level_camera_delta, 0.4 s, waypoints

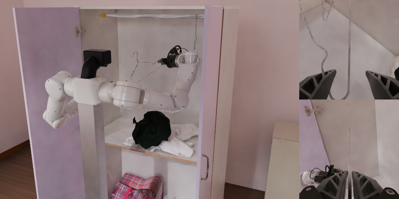R 60 324 1844, -72 13 68, 69 19 70, 6. L -160 530 1974, 92 -11 37, 30 80 -52, 43. Camera 944, 0 29 96, 100 0 0

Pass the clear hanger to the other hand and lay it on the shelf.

R500500500500500500494 L511500510500500499499
